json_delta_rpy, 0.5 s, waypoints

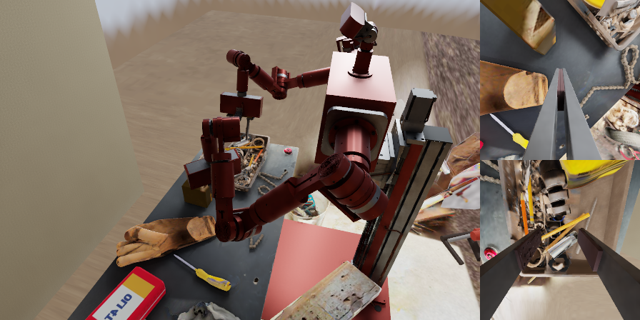R 395 -145 95, 0 20 -98, 100 -1 -1, 52. L 375 204 94, 2 -19 -98, -79 -60 10, 0. Camera 86 934 865, 21 -75 -63, -96 -27 -1

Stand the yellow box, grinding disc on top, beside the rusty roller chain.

{"right": {"position": {"x": 59.2, "y": 47.9, "z": -10.0}, "rotation": {"roll": 19.8, "pitch": -0.7, "yaw": 11.8}, "grip": 0.54}, "left": {"position": {"x": -1.0, "y": -88.6, "z": -15.0}, "rotation": {"roll": -9.1, "pitch": -3.8, "yaw": 29.9}}}
